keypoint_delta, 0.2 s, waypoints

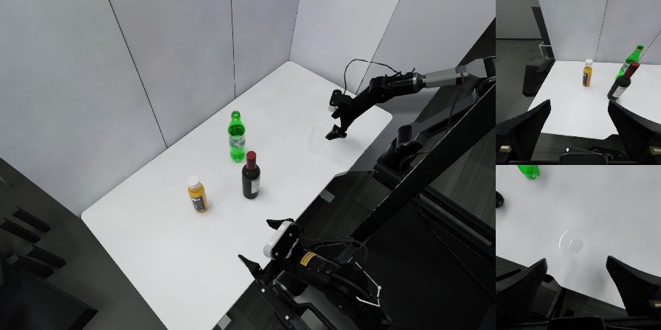R 307 742 663, -39 91 15, 36 0 93, 99. L 23 618 199, -69 49 53, 62 2 78, 99. Camera 894, 0 83 55, 100 0 0

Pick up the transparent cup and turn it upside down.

R472555508499498499498499500
